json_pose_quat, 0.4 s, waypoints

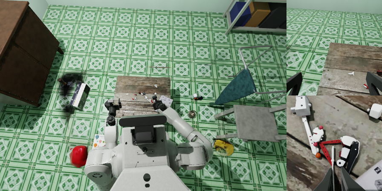R 464 -140 14, 49 22 -84, 40 -92 0, 13. L 454 238 258, 94 -3 -35, -3 -100 0, 89. Camera 60 -3 1391, 34 -1 -94, -8 -100 -1
{"right": {"position": [0.464, -0.140, 0.014], "rotation": [0.060, -0.939, -0.197, -0.276], "gripper": 0.013}, "left": {"position": [0.454, 0.238, 0.258], "rotation": [0.009, 0.821, -0.011, 0.571], "gripper": 0.089}}

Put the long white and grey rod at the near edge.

{"right": {"position": [0.463, -0.136, 0.013], "rotation": [0.065, -0.939, -0.200, -0.273], "gripper": 0.001}}
